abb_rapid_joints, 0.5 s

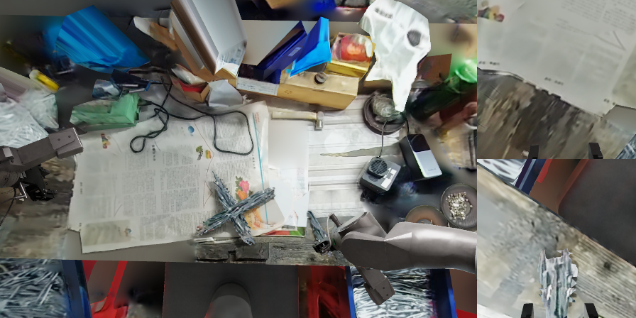R joints 86 55 -141 -118 -70 -33 36, 214 -239 44, 0 1 -100, -55 84 1, 46. L joints -110 83 134 -109 -23 48 -52, 319 409 162, 0 0 -100, -87 -49 0, 44. Camera 219 -18 932, 21 1 -98, 3 -100 0
T_ROB_R: MoveAbsJ [86.2,55.3,-140.7,-117.8,-70.2,-33.3,36.1], vmax, fine, tool0;
T_ROB_R: g_MoveTo 45.7;
T_ROB_L: MoveAbsJ [-110.1,82.7,134.0,-109.0,-23.5,48.4,-52.5], vmax, fine, tool0;
T_ROB_L: g_MoveTo 44.5;

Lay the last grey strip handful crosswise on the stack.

T_ROB_R: MoveAbsJ [75.9,54.9,-133.7,-113.0,-74.6,-34.1,36.3], vmax, fine, tool0;
T_ROB_R: g_MoveTo 46.1;
T_ROB_L: g_MoveTo 45.8;
